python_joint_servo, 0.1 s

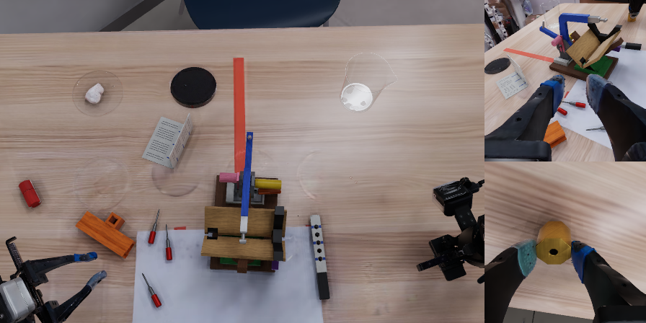R joints 20 46 -36 56 45 19 -59, 236 -331 22, 0 -1 -100, 30 -96 1, 29. L joints -6 -59 58 57 -12 -22 -73, 221 190 152, 48 -87 -11, -88 -46 -14, 19. Camera 125 2 814, 33 -1 -94, -3 -100 0
right.servo_j([0.353, 0.807, -0.624, 0.973, 0.781, 0.333, -1.027])
right.gripper.move(0.029)
left.servo_j([-0.108, -1.037, 1.012, 1.000, -0.218, -0.392, -1.273])
left.gripper.move(0.019)

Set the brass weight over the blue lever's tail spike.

right.servo_j([0.352, 0.810, -0.619, 0.977, 0.787, 0.337, -1.032])
right.gripper.move(0.017)
